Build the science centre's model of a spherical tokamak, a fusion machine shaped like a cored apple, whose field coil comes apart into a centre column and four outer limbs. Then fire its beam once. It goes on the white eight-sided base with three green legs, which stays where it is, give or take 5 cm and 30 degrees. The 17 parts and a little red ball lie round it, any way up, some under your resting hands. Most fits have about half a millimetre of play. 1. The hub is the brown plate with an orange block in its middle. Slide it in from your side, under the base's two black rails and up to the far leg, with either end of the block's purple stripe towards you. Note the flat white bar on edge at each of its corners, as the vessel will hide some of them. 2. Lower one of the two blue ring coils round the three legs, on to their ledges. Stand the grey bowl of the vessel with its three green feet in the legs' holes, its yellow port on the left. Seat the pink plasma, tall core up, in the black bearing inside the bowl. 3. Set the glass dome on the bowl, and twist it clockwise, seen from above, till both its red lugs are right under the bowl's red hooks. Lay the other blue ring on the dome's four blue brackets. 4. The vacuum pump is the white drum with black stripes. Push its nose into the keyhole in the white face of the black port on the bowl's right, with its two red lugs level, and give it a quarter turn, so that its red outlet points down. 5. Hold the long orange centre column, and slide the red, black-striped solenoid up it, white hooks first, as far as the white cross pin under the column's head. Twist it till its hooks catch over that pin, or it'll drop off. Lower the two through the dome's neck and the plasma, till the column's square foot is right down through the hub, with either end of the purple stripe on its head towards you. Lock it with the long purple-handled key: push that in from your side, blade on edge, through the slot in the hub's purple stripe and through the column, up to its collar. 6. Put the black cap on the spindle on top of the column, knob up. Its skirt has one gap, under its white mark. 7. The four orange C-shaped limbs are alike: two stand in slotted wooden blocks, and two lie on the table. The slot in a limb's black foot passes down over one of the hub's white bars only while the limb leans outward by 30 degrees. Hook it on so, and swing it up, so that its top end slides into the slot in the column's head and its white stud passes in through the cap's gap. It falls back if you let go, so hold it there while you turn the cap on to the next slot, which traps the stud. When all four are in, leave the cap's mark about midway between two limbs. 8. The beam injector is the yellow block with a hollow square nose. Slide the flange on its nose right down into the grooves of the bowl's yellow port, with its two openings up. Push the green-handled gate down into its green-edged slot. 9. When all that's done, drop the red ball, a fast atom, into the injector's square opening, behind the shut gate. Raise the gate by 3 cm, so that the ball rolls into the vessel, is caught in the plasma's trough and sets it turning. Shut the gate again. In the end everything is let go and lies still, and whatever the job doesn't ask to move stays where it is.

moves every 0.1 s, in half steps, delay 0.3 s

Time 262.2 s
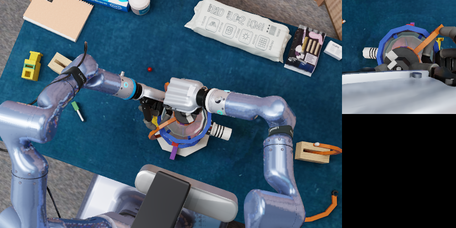C581 R513767298511594469405519525033e556695236 L494784289527520406572561533012e436690278

L497504499
L497504499
L498504501
L498504501
L498504501
L496504501
L496504501
L496504501
L496504499
L496504499
R500502500500500500520 L496504501501500502522
R500502500500500500520 L498504501501500502522
R500500500500500500515 L498504501500500500511
R497500499500500500505 L502498495
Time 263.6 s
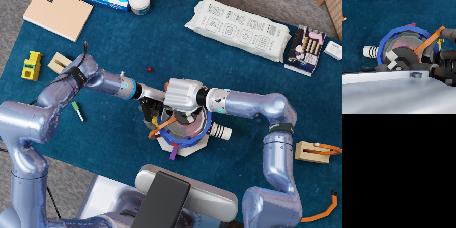C581 R514767298512595470405519523033e555696237 L494784289527520406572561533012e436691278

L502496495
L505496496
L503496497
R496492501 L499494503
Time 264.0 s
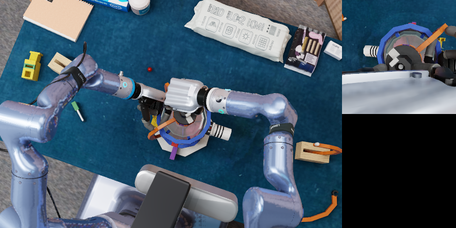C581 R514767298512595470405520523040e555696237 L493785289527520406571561534022e436691278

R497484503 L492492509
R495466510 L479484524
R493454515 L467476534
R495450546518506502500 L434476537517490501500
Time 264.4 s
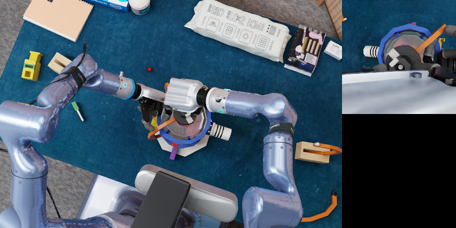C581 R514766298512595470405520523040e555696237 L493784289527519406572561533022e435690278

R501454571535512503500 L408476529533484497500
R508454580541520507500 L397480514534476495500
R509458577542520511500 L403482499533474493500
R534476552539522516500 L403482499535474492500
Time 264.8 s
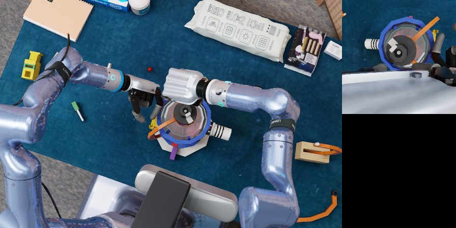C581 R513758305511597478405517527040e554695236 L484779296530529409572556541022e428686275

R554488528535524522500 L403482499535474490500
R568524483525526530500 L405482501535474490500
R569550449518524534500 L407480500535476490500
R571564429512528534500 L407478500534476488500
